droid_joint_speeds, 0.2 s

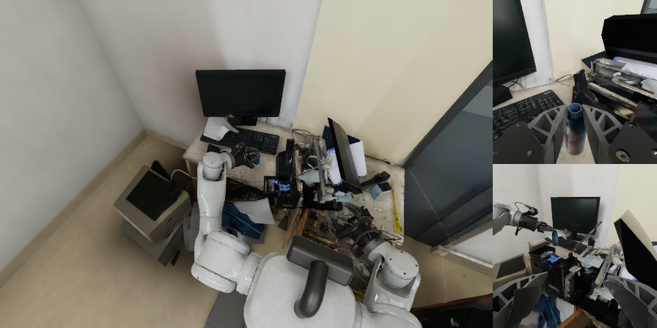R joints -106 -81 102 -139 2 39 59, 363 -72 235, 62 75 -24, 77 -63 0, 79. L joints 80 -71 -116 -99 6 37 -62, 529 322 187, 84 -43 -35, -45 -89 1, 17. Camera -104 84 1028, 53 24 -81, 42 -91 0

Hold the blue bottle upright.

[0.06, -0.05, -0.18, 0.00, -0.05, 0.03, -0.06, 0.00, -0.05, 0.09, 0.01, 0.00, -0.04, 0.03, -0.11, 1.00]
